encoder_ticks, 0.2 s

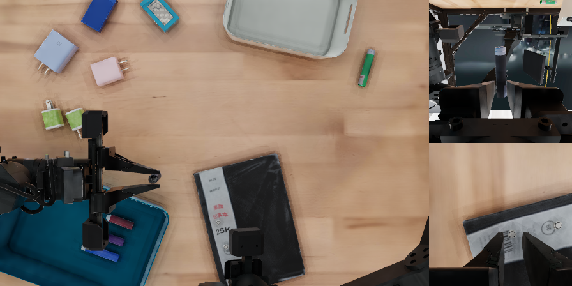R joints 35 133 106 -53 7 34, -250 -40 36, 1 23 -97, 100 -2 1, 16. L joints -18 90 17 72 -18 -1, -74 78 170, -1 -100 -3, 100 -1 0, 14. Camera 4 -3 858, -4 -1 -100, -1 -100 1
2445,3558,3257,1441,2132,2432,16,1843,3076,2247,2867,1842,2040,14

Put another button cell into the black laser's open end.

2444,3569,3247,1461,2130,2426,16,1843,3076,2247,2867,1842,2040,0
